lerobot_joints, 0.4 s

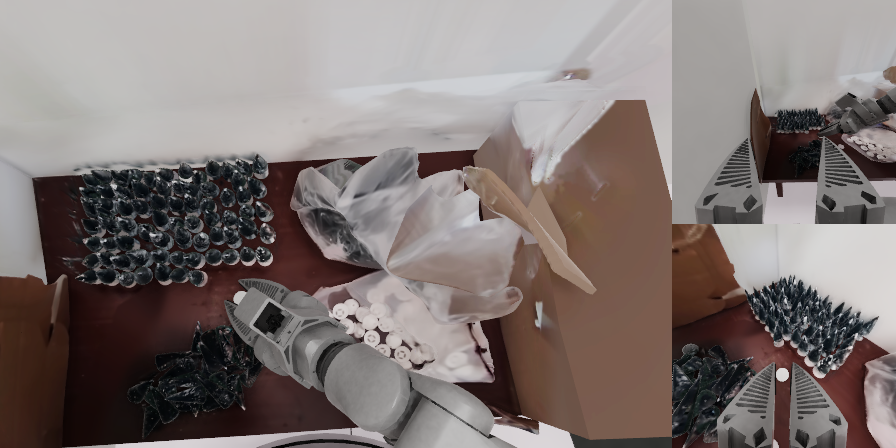R joints -2 -28 -70 -89 54 -46 -1, 581 110 23, 38 54 -75, 82 -58 1, 26. L joints 129 -5 -9 -164 -4 18 -5, 333 274 214, 92 4 -38, 3 -100 -3, 119. Camera 513 3 842, 21 -4 -98, -3 -100 3
{"right_j1.pos": -1.6, "right_j2.pos": -27.6, "right_j3.pos": -70.1, "right_j4.pos": -88.9, "right_j5.pos": 54.2, "right_j6.pos": -46.0, "right_j7.pos": -0.8, "right_grip.pos": 22, "left_j1.pos": 128.9, "left_j2.pos": -4.6, "left_j3.pos": -8.7, "left_j4.pos": -164.2, "left_j5.pos": -4.2, "left_j6.pos": 17.7, "left_j7.pos": -5.1, "left_grip.pos": 99}

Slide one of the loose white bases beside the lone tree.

{"right_j1.pos": -1.9, "right_j2.pos": -27.4, "right_j3.pos": -70.3, "right_j4.pos": -88.4, "right_j5.pos": 54.0, "right_j6.pos": -45.7, "right_j7.pos": -0.6, "right_grip.pos": 23, "left_j1.pos": 128.9, "left_j2.pos": -4.6, "left_j3.pos": -8.7, "left_j4.pos": -164.2, "left_j5.pos": -4.2, "left_j6.pos": 17.7, "left_j7.pos": -5.1, "left_grip.pos": 99}
